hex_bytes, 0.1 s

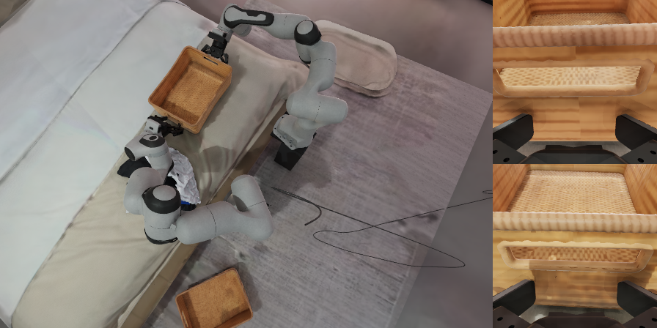R -379 1201 552, 39 55 74, 88 2 -47, 85. L -202 1212 887, -42 48 -77, -88 -2 47, 85. Camera 1735, 0 97 25, 100 0 0

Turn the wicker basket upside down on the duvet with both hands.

8037FA81C80080080000E8107F680E800800800003
